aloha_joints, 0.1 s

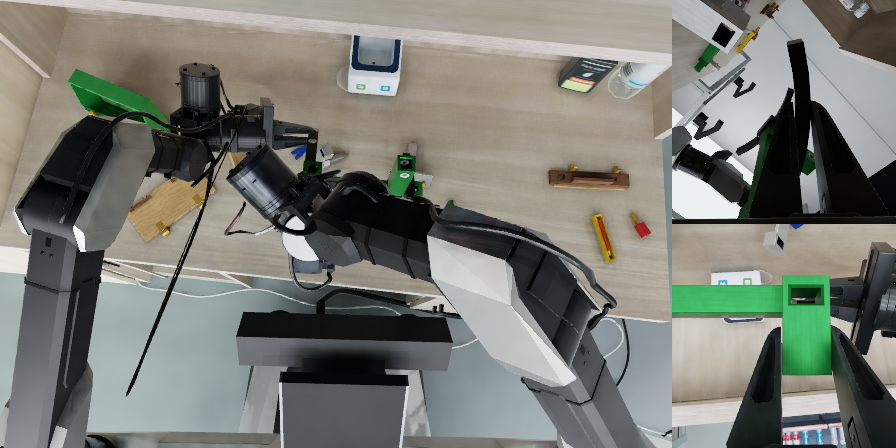R joints 58 131 -108 28 -42 -135, 367 37 197, 60 4 -80, 3 100 7, 26. L joints -16 141 -86 -29 -61 -97, 466 48 123, 12 -96 -25, 73 -9 68, 8. Camera 152 -2 830, 23 0 -97, 2 -100 0
[-0.284, 2.465, -1.508, -0.508, -1.073, -1.685, 0.07, 1.020, 2.293, -1.880, 0.485, -0.736, -2.362, 0.24]

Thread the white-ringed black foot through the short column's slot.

[-0.288, 2.443, -1.463, -0.543, -1.065, -1.671, 0.00, 1.022, 2.293, -1.879, 0.482, -0.735, -2.362, 0.00]
